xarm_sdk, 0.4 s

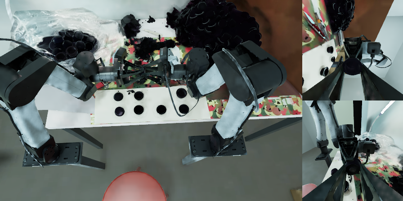R 260 -53 148, 10 99 -2, 99 -10 -3, 33. L 255 -31 145, -1 -100 0, 1 0 100, 39. Camera -103 -55 719, 39 -2 -92, -5 -100 0
right.set_servo_cartesian([259.6, -52.6, 147.8, -122.7, -87.9, 27.0])
right.set_gripper_position(288)
left.set_servo_cartesian([255.3, -31.0, 145.0, 90.1, 0.5, -0.3])
left.set_gripper_position(340)

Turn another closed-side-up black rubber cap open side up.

right.set_servo_cartesian([259.4, -52.6, 152.3, -131.0, -89.1, 35.3])
right.set_gripper_position(480)
left.set_servo_cartesian([255.1, -33.0, 138.3, 91.2, 1.9, -0.3])
left.set_gripper_position(305)
